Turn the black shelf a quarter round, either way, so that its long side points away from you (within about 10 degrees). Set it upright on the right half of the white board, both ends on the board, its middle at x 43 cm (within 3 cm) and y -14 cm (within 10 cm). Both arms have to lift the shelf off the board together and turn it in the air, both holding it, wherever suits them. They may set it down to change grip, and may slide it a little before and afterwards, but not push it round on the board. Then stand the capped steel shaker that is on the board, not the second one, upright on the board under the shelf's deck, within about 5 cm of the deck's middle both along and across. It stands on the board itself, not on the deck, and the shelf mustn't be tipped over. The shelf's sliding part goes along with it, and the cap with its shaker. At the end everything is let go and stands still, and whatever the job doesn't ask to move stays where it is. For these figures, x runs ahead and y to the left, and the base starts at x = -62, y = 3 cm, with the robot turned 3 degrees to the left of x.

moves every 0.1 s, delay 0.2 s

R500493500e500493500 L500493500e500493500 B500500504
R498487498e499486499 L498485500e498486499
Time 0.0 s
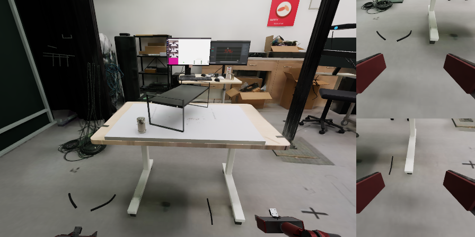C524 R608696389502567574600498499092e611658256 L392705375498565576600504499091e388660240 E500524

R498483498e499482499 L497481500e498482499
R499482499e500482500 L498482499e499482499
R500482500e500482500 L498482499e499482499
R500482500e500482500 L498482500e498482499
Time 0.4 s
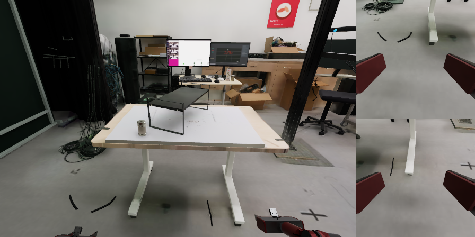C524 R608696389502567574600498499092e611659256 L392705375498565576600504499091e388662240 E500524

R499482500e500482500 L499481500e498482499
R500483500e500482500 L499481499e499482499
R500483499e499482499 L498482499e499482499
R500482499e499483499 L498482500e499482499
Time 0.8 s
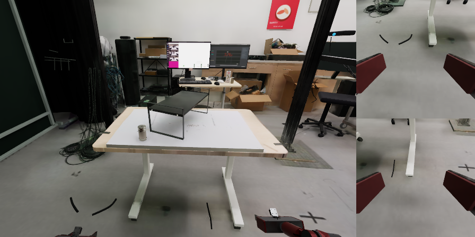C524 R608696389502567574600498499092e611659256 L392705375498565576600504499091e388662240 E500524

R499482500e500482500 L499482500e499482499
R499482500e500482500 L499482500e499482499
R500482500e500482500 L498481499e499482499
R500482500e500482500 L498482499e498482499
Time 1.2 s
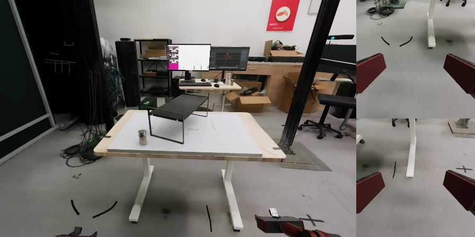C524 R608696389502567574600498499092e611659256 L392705375498565576600504499091e388662240 E500524

R500482500e500482500 L498482500e498482499
R500482500e500483500 L498482500e499482499
R500483499e500483499 L499482500e499482499
R500482499e500482499 L499482499e499482499
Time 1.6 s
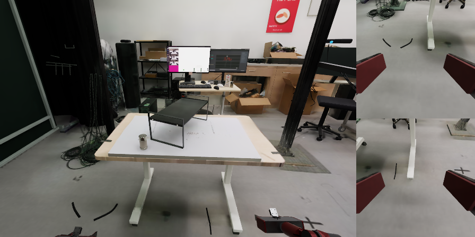C524 R608696389502567574600498499092e611659256 L392705375498565576600504499091e388662240 E500524

R499482500e500482500 L498481499e499482499
R499482500e500482500 L498481500e499482499
R500482500e500482500 L498482500e498482499
R500482500e500482500 L499482500e498482499
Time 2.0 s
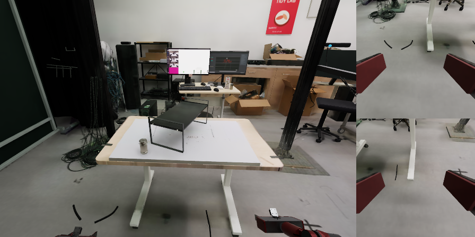C524 R608696389502567574600498499092e611659256 L392705375498565576600504499091e388662240 E500524

R500482500e500482500 L499482499e499482499
R500482500e500482500 L498481499e499482499
R500482500e500482500 L498481500e499482499
R500483500e500483500 L499482500e499482499
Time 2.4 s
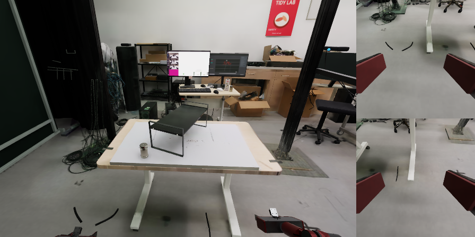C524 R608696389502567574600498499092e611659256 L392705375498565576600504499091e388662240 E500524

R500483500e500483500 L499482499e499482499
R500482500e500482500 L498482499e499482499
R500482500e500482500 L498482500e499482499
R500482500e500482500 L499482500e499482500
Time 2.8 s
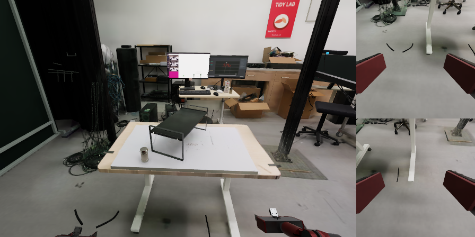C524 R608696389502567574600498499092e611659256 L392705375498565576600504499091e388662240 E500524

R500482500e500482500 L498482499e498482499
R500482500e500482500 L498482499e498482499
R500482500e500482500 L498481500e499482499
R499482500e499482500 L498481500e499482500
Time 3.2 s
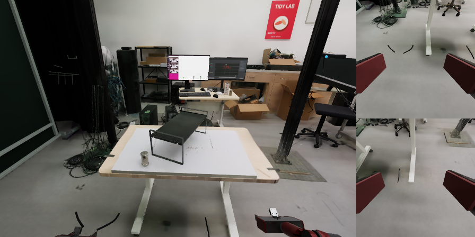C524 R608696389502567574600498499092e611659256 L392705375498565576600504499091e388662240 E500524

R500482500e500482500 L499482499e499482499
R500482500e500482500 L499482499e499482499
R500483500e500482500 L498482500e499482500
R500482500e500482500 L498482500e499482500
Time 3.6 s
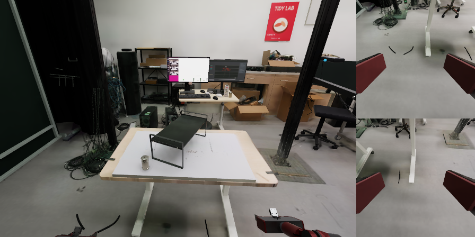C524 R608696389502567574600498499092e611659256 L392705375498565576600504499091e388662240 E500524

R500482500e500482500 L499481500e498482499
R500482500e500483500 L499481500e498482499
R501482500e500483500 L498482499e499482499
R501483500e500482500 L498482499e499482499
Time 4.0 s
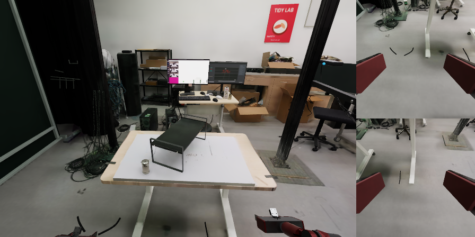C524 R608696389502567574600498499092e611659256 L392705375498565576600504499091e388662240 E500524

R500482500e500482500 L499482500e499482499
R500482500e500482500 L499482500e499482500
R500482500e500482500 L498482500e499482499
R500482500e500482500 L498481499e499482499
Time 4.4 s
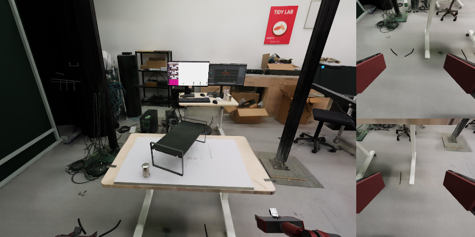C524 R608696389502567574600498499092e611659256 L392705375498565576600504499091e388662240 E500524

R500482500e500482500 L498481499e498482499
R500490500e500489500 L499489500e498489499
R500497500e500496500 L499496500e499496499
Re500500500 L498499500e499499499
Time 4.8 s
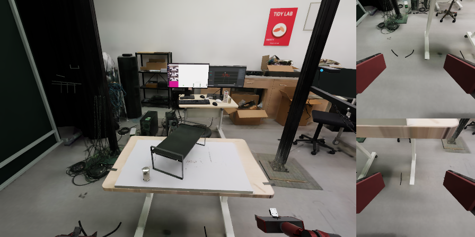C524 R608696389502567574600498499092e611659256 L392705375498565576600504499091e388662240 E500524

Re500500500 L498499499e499499499
Re500500500 L498499499e499499499
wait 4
E540618
E540618
E515572
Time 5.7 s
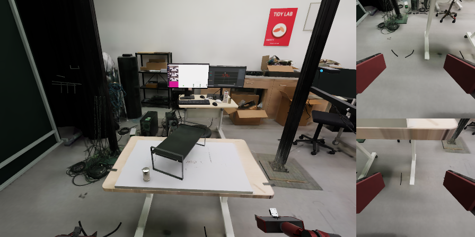C529 R614695383505567574600498495092e612658251 L398704379501565576600504495091e389660244 E501527

E501518
hold
R497496503500499500500 L503496500499499500500
R495493505500498499500 L507492500497498500500
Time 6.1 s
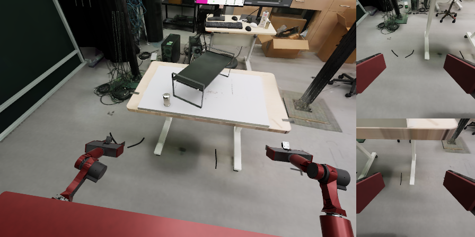C548 R628690370512567573599498485092e613653238 L412699386508565575599504486091e391656253 E508548

R490486512501495498500 L513485500494494500500
R485480518501492498500 L520478501493492500500
R479471526501490498500 L529469501490489500500
R475465531502488497500 L535462500486487499500
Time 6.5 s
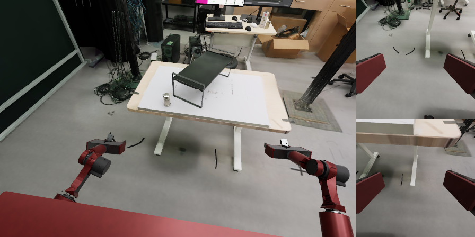C548 R623685374508566574600497492092e614651243 L416694385502571570600504493091e401655259 E508548

R471460536503485497500 L541454502485486498500
R468457539503484496500 L543451502484484497500
R468455539503485496500 L546450502484484496500
R467456539503484497500 L546450503485484495500
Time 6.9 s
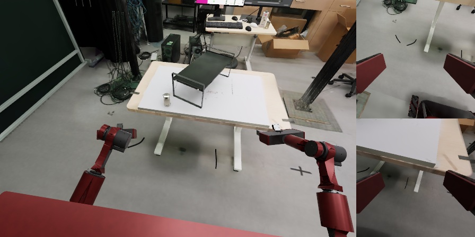C548 R613671387497564577599492511092e616647256 L430679384491584553599504511091e423650275 E508548

R467456540504484497500 L545450502485484494500
R468455540504484497500 L545449502485484493500
R467455539504484498500 L546448502485484492500
R467455539504484498500 L546448501486485491500
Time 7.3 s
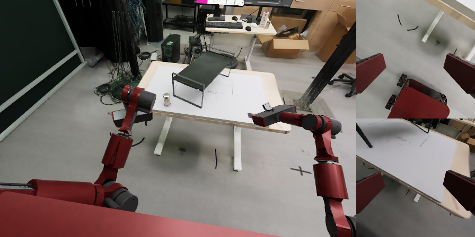C548 R597650406479561577591484537092e617635277 L452656384488596525592502538091e449626300 E508548

R470458536504485498500 L542452501488486491500
R472461533504487499500 L538456502489487492500
R477467527503490499500 L531464501491490493500
R481474521502491499500 L524470501493492493500
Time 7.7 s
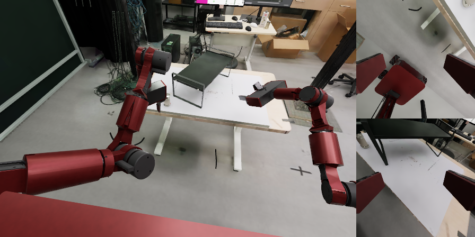C548 R584633422464558573580479556092e615620293 L470637384497600502581501558091e461602313 E508548

R488482514502494500500 L515480501496495496500
R493489508501497500500 L509489500498498498500
R497495504 L504495500
R500498501e494499501 L501498500
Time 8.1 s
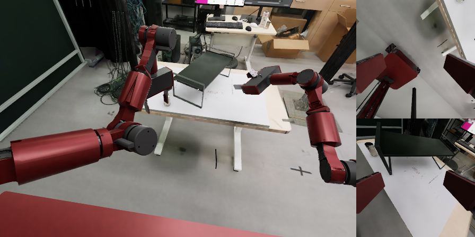C548 R578626428458556571574477563092e612611301 L477628384504600495576500565091e463590318 E508548

Re494501500
hold
hold
B504497501
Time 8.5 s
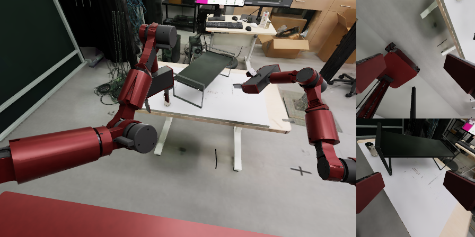C548 R578625429457556571574476563092e611610303 L478628384504600495576500565091e463589319 E508548

B508494503
B512491504
B515489505
B516489506
B516489506
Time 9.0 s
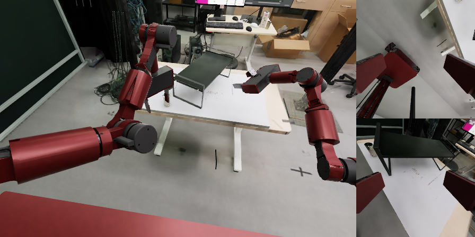C548 R578625429457556571574476563092e611610302 L478628384504600495576500565091e463589319 E508548

B516489506
B516488507
B515488507
B515488506
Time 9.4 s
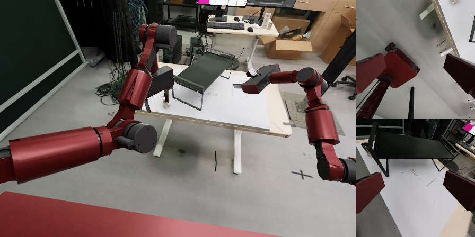C548 R578625429457556571574476563092e611610302 L478628384504600495576500565091e463589319 E508548

B515488507
B516488506
B516488506
B516488506
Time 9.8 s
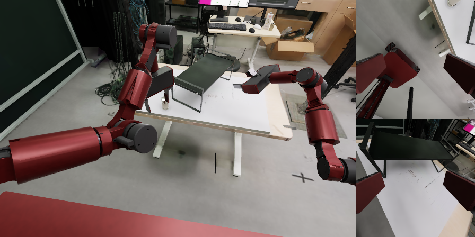C548 R578625429457556571574476563092e611610302 L478628384504600495576500565091e463589319 E508548

B516488506
B516488507
B516489507
B516489507
